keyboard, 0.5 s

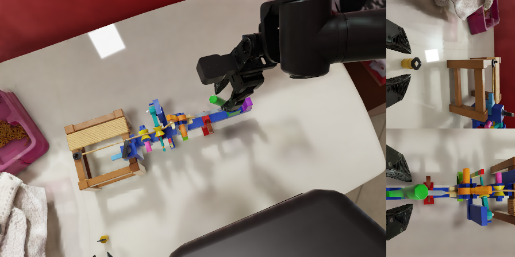R 76 723 262, -27 96 -10, -33 0 94, 38. L -260 877 -158, -20 50 84, 97 0 23, 35. Camera 942, 0 97 24, 100 0 0

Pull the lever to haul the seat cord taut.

R> a2 f6 s1 x5
